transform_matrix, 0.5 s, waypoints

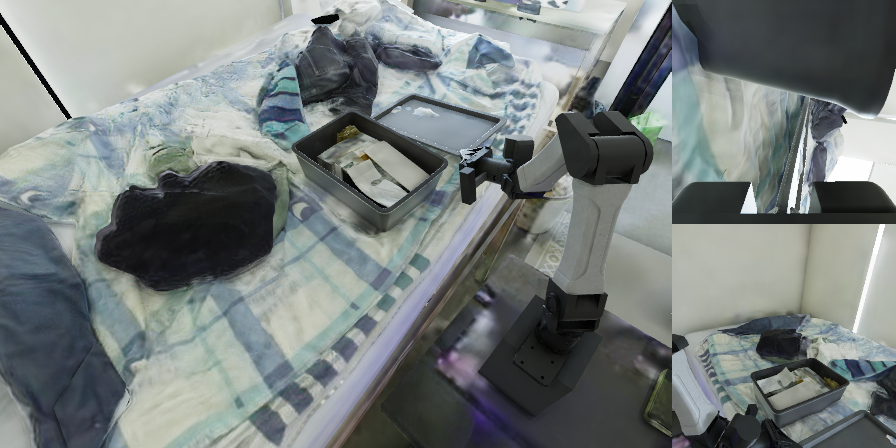R 416 -308 55, 94 -9 -32, 33 0 95, 8. Camera 70 500 722, 48 -43 -76, -70 -71 -4
matrix: 0.085 0.325 0.942 0.416 0.996 -0.002 -0.089 -0.308 -0.027 0.946 -0.324 0.055; gripper: 0.008

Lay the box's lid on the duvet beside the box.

matrix: 0.094 0.396 0.914 0.411 0.996 -0.044 -0.084 -0.303 0.007 0.917 -0.398 0.028; gripper: 0.000
